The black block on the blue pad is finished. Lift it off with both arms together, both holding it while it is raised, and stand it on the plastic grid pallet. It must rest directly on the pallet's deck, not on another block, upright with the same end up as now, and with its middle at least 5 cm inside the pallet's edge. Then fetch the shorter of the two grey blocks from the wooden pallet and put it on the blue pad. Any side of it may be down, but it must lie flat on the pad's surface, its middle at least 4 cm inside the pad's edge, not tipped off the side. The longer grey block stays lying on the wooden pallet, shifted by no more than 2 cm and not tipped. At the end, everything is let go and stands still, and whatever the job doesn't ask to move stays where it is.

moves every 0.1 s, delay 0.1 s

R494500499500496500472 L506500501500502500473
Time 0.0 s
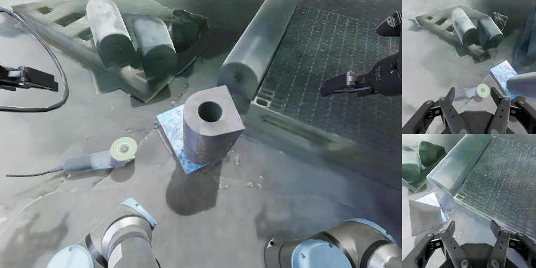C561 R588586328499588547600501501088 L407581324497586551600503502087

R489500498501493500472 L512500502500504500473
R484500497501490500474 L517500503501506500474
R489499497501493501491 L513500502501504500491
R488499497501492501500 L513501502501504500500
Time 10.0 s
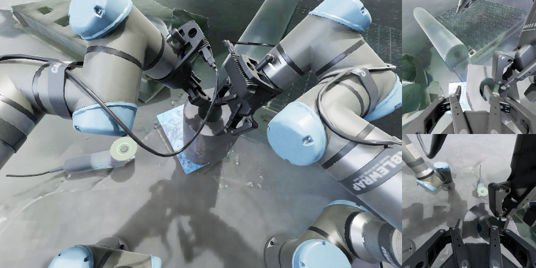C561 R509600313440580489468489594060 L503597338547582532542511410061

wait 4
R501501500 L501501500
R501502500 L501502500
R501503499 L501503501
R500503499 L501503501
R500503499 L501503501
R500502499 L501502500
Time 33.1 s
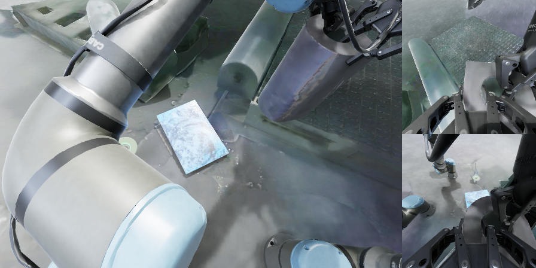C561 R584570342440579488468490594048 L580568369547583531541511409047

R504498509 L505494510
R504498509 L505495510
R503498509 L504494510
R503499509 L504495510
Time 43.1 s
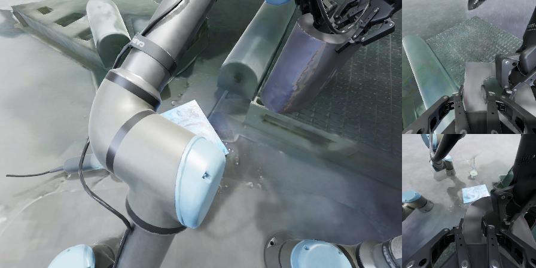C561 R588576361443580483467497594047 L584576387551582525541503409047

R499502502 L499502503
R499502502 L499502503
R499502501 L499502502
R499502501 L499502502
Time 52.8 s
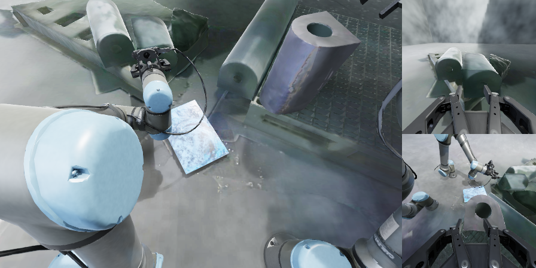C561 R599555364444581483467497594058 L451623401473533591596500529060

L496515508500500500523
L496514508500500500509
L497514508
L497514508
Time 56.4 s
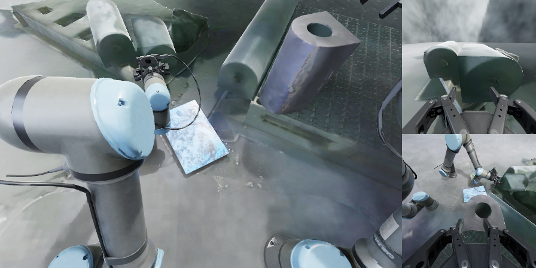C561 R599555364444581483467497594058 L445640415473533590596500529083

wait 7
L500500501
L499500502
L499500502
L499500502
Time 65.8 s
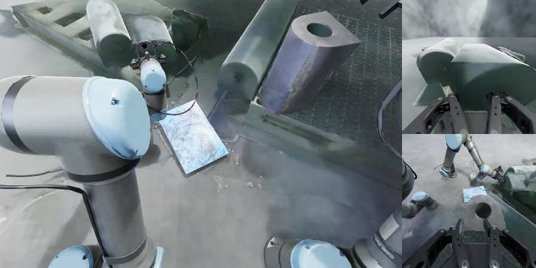C561 R599555364444581483467497594058 L443636424473540587596501529063

L503489495
L500500500500500500490
L500500500
L500500501
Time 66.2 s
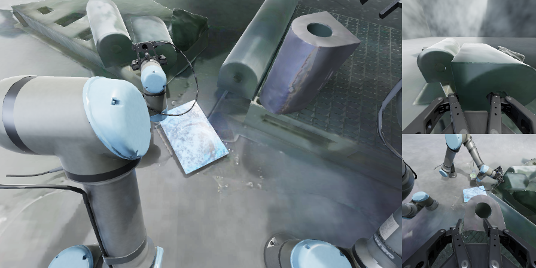C561 R599555364444581483467497594058 L443637424473540587596501529063

L501499496
L501499501
L501498500
L499498504
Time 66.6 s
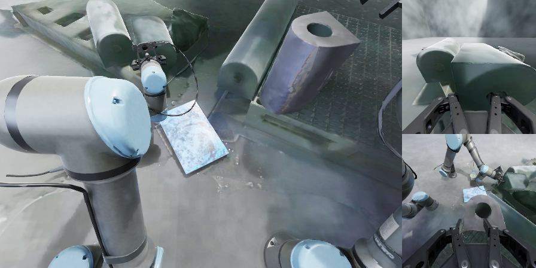C561 R599555364444581483467497594058 L443638424473540588596500529063

L500497502
L499496504
L500496498
L501494499
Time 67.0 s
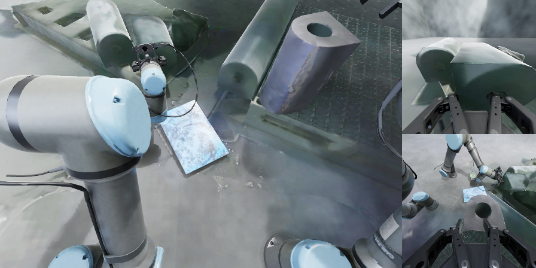C561 R599555364444581483467497594058 L443639424474539588596500529063

L500493504
L500493502
L500493501
L500493501
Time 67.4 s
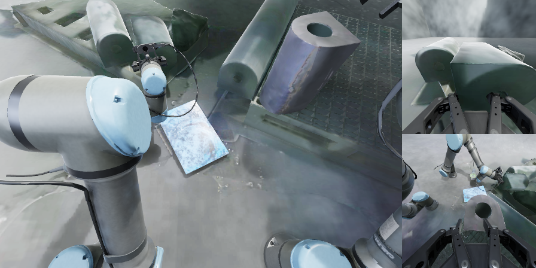C561 R599555364444581483467497594058 L443639424473540588596501529063

L499493500
L499490501
L499489500
L499489500
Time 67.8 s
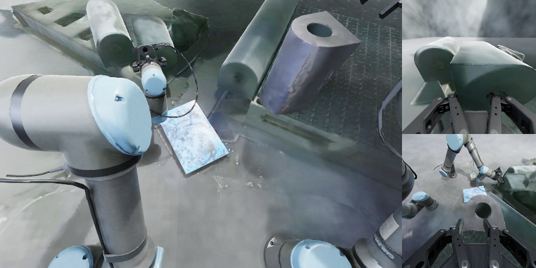C561 R599555364444581483467497594058 L443639425474542587596501529063

L499493499
L499493499
L499493499
L499493499
L499493499
L499493499
L499493499
L499493499
L499493499
L499492500
L499491500
L500490501501499501490
L500489501
L500488501501499502490
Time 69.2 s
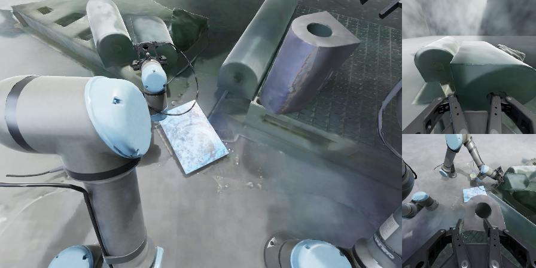C561 R599555364444581483467497594058 L443638425473542587596502529063

L499487502
L499486502
L499486502502500501490
L500486502
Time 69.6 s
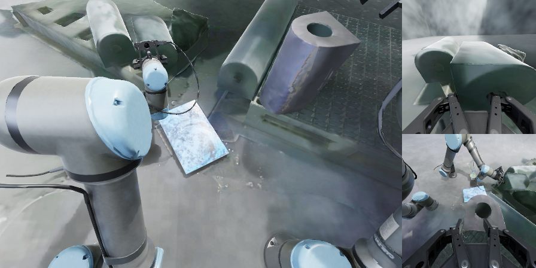C561 R599555364444581483467497594058 L444638425472542586596503529063

L500486502502500502490
L500486502
L500487502
L500489501
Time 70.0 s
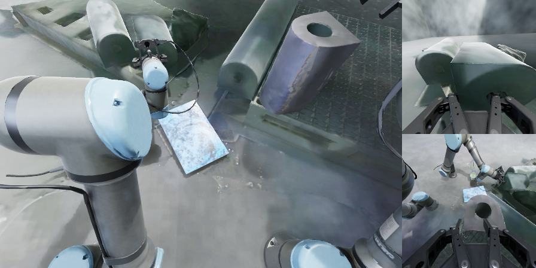C561 R599555364444581483467497594058 L443637425472542586596505529063

L500489501
L501490501
L501490501
L501490501
L500490501
L500490501
L500490501
L501489500
L501489500
L501489500
L501489499
L501488499
L501488499
L501488499
L501488499
L502488499
L502488499
L502489498
L502489498
L502489498
L502489498
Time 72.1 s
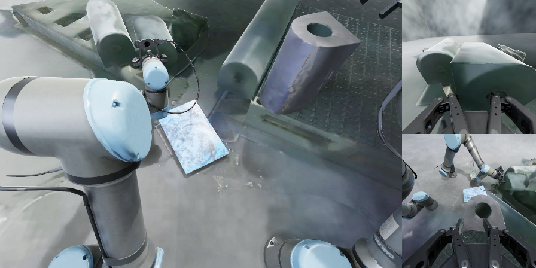C561 R599555364444581483467497594058 L444636425472542586596505529063

L502489497
L502489497
L502489497
L502489498
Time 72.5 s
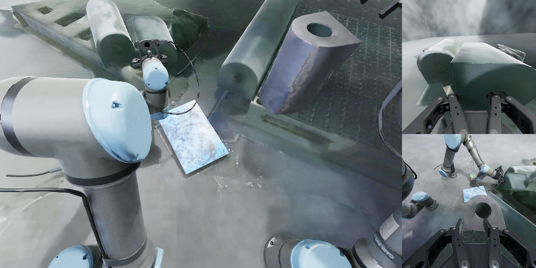C561 R599555364444581483467497594058 L444636424472542586596505529063

L502489497
L503489497
L503489496
L500500500500500500490
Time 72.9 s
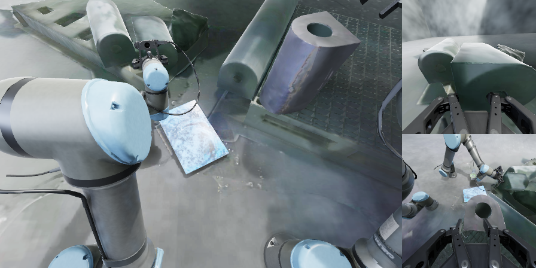C561 R599555364444581483467497594058 L444636423471542586596505529063

L500500500
L498500506
L499499500
L499499502
L500497496
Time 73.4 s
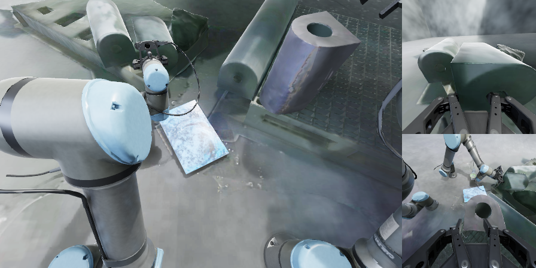C561 R599555364444581483467497594058 L444637423472542586596505529063

L498497502
L498497503
L498496501
L498495507
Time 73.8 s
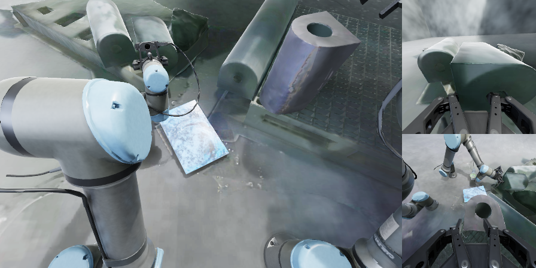C561 R599555364444581483467497594058 L444637423472542586596505529063

L498495505
L498493507
L499494502
L498494505
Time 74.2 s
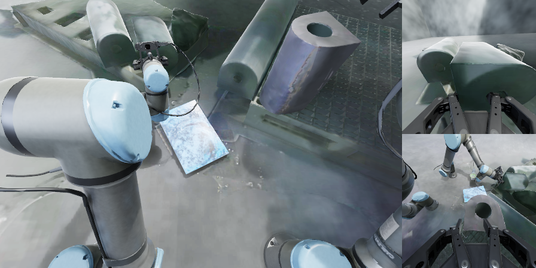C561 R599555364444581483467497594058 L444638423472542586596505529063

L498493504
L498491506
L498491506
L498493502
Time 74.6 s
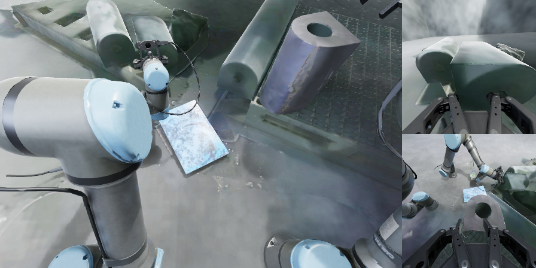C561 R599555364444581483467497594058 L445638423472542586596505528063

L498492505
L497490506
L497490503
L497487504
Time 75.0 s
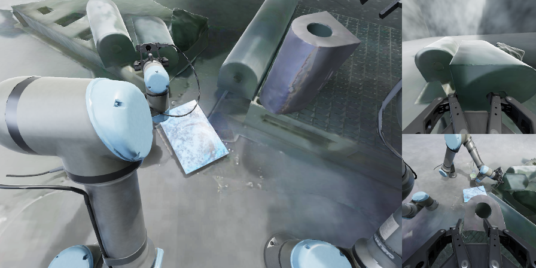C561 R599555364444581483467497594058 L445639423473542586596505528063

L496486505
L496485503
L496482505
L496482504
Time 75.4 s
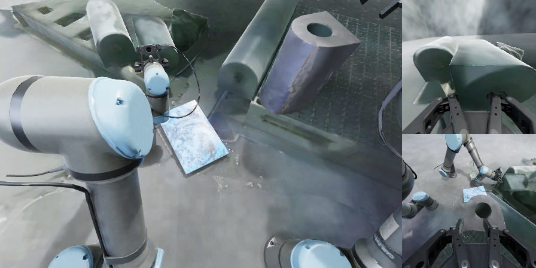C561 R599555364444581483467497594058 L445640423473541587596505528064

L496482504
L496482504
L497482502
L497482501
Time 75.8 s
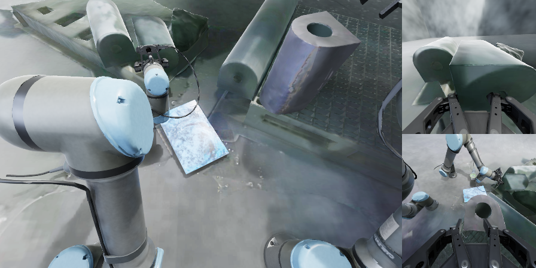C561 R599555364444581483467497594058 L445640424473541587596504527064

L497484502
L497483501
L498483501497498501490
L499489500
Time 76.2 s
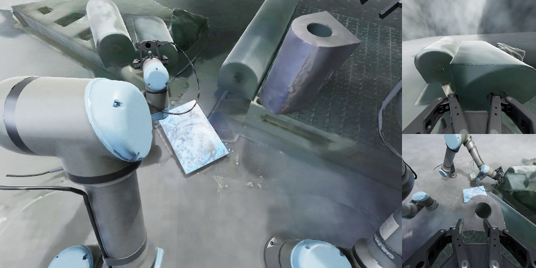C561 R599555364444581483467497594058 L445640424473542587596505528064

L497484500
L497484500
L499490500
L499489500
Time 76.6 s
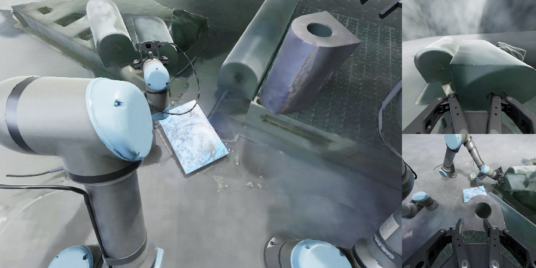C561 R599555364444581483467497594058 L444639424472543586596506528064

L499488500
L499486499
L499487500
L499489500
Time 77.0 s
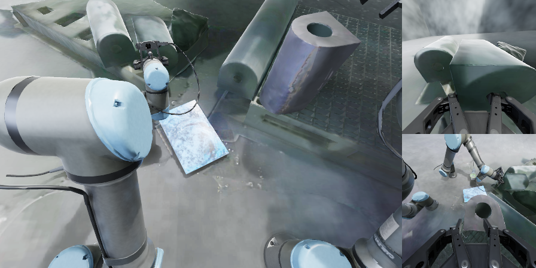C561 R599555364444581483467497594058 L444639424472544585596506528064

L499489500
L499489500
L499489500
L499489500
L499489500
L499489500
L499489500
L500490500
L500491500
L500492499
L500492500
L500493499
L500494500
L500494500
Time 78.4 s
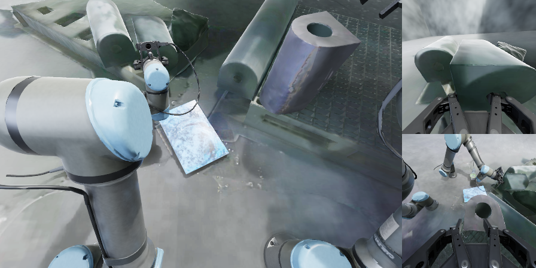C561 R599555364444581483467497594058 L444639424472543586596506529064

L500494500
L500495500
L500495500
L500495500
L500495500
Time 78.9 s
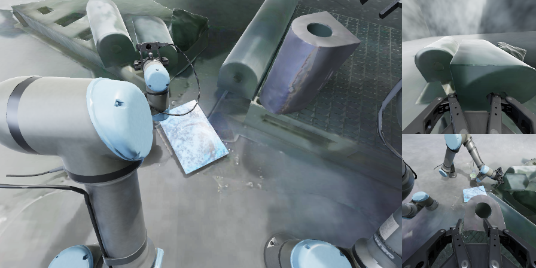C561 R599555364444581483467497594058 L444639424472543586596506529064

L500495500
L500495500
L500495500
L500495500
L500495500
L500495500
L500494500
L500495500
L500496500
L500496500
L500497500
L500498500
L500498500
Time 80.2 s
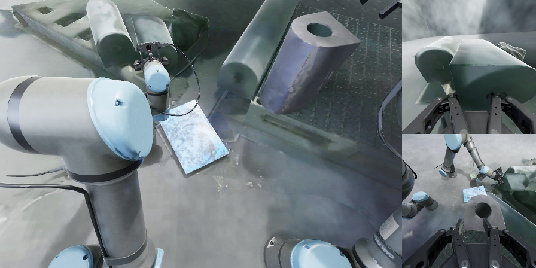C561 R599555364444581483467497594058 L444639424472543586596506529064

L500497500
L500497500
L500497500
L500497500
L500497500
L500497500
L500497500
L500498500501500499514
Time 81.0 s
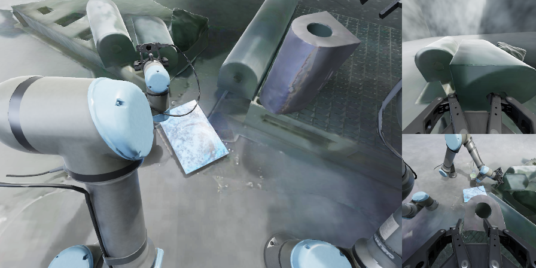C561 R599555364444581483467497594058 L444639424472543586596506529064

L500499500501500499514
L500500499501500500514
L501498500501500500509
L500500500
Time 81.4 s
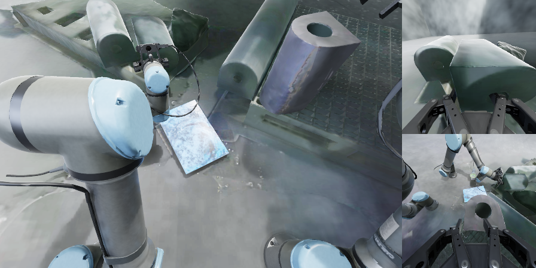C561 R599555364444581483467497594058 L444640424472543586596505529078

L500500500500500500500
hold
hold
L500498500
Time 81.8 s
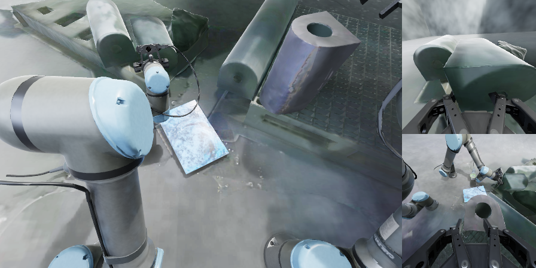C561 R599555364444581483467497594058 L444641424472543586596505529078

L500498500
L500498500
hold
hold
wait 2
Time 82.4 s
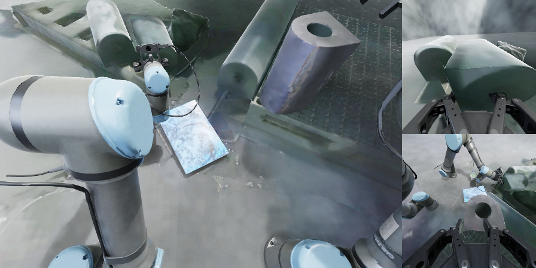C561 R599555364444581483467497594058 L444640424472543586596505529078

L500500500501500500500
L500499499503500500500
L500499499505500501500
L500502498507499501500
L500502497508499501500
L501502496509499501500
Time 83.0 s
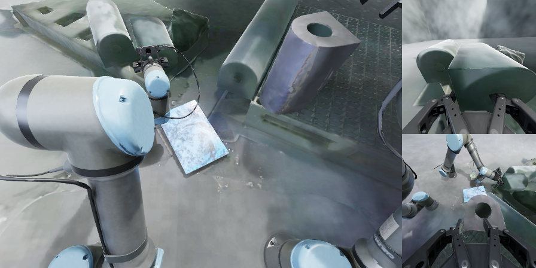C561 R599555364444581483467497594058 L444639424471535589595503530078

L501501497509500501500
L501502497509500501500
L501502498506500501500
L500503498504500500500
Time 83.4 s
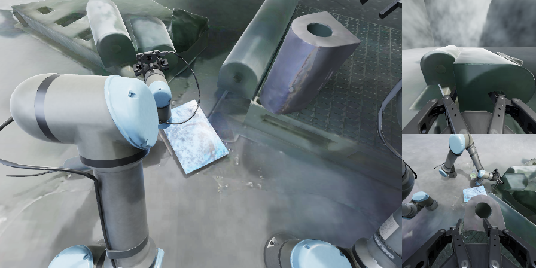C561 R599555364444581483467497594058 L444638423471524592595500530078

L501503499
L501503499
L500504499
L500504499
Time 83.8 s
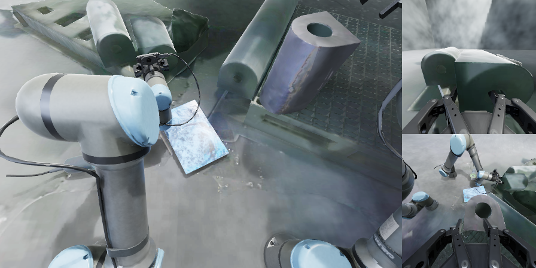C561 R599555364444581483467497594058 L444639422471523593595499530078

L500503500
L500503500
L500502500
L500502500
L500502500
L500502500
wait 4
L500501500500499501493
L500502499499499501493
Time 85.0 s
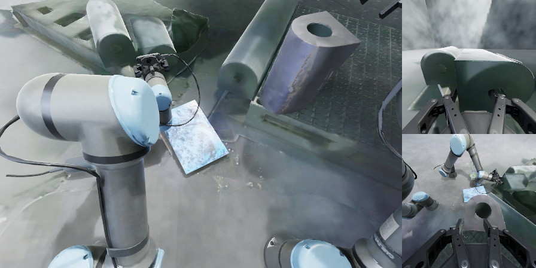C561 R599555364444581483467497594058 L444639422470523593595500530077

L500502499500499501493
hold
hold
hold
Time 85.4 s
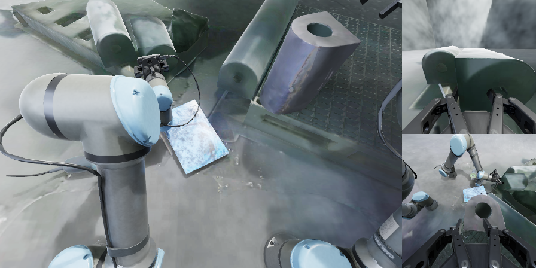C561 R599555364444581483467497594058 L443640422469523592595500531070

hold
hold
L501499500500499500460
L501500500500499500460
L501500500500500500460
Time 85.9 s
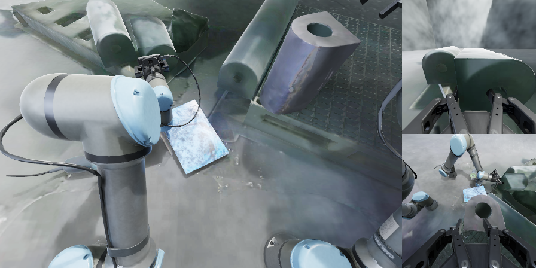C561 R599555364444581483467497594058 L444639422469523592595500532061

L500501500500500500460
L500501500499500500460
L500501500499500500460
hold
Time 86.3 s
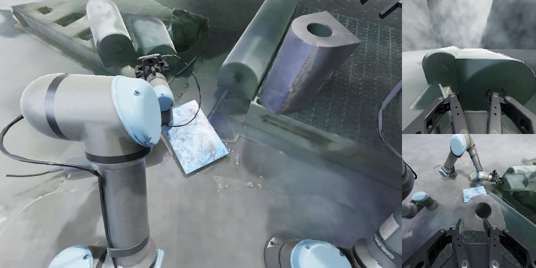C561 R599555364444581483467497594058 L444639422469523592595501532061

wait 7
L500500500
L500498500
L500497500
L500496500
